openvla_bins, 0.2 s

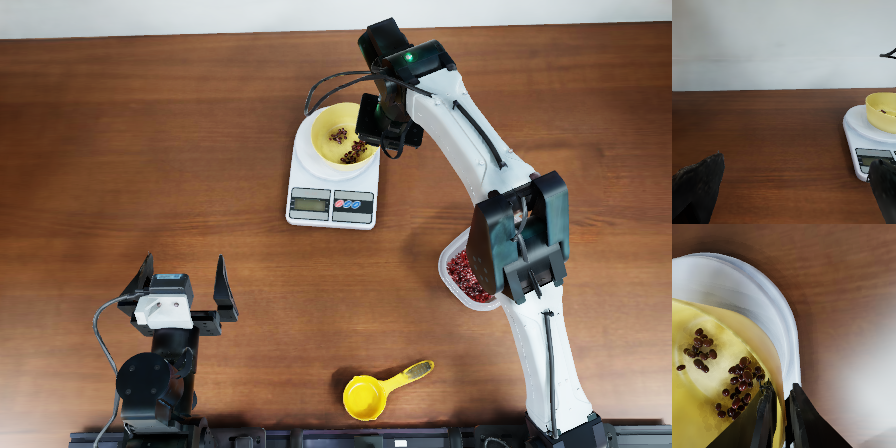R 71 -138 924, -13 22 97, 97 21 8, 4. L -203 55 750, -2 -89 45, 100 -2 -1, 95. Camera 905, -2 -33 -94

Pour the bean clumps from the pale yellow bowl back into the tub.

128 121 108 128 128 128 0 128 128 128 128 128 128 255
